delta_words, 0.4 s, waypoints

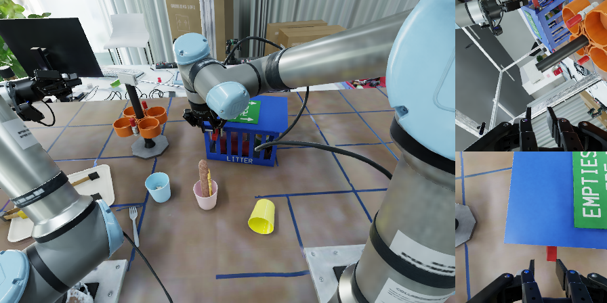R -69 455 592, 3 95 32, 99 1 -12, 34. L -502 324 701, 91 -3 42, -21 84 51, 22. Camera 651, -1 68 73, 100 2 0

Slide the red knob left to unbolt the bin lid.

R right 14 down 7 tipaway 1 cw 3 tipright 1 close 1 L right 0 close 1
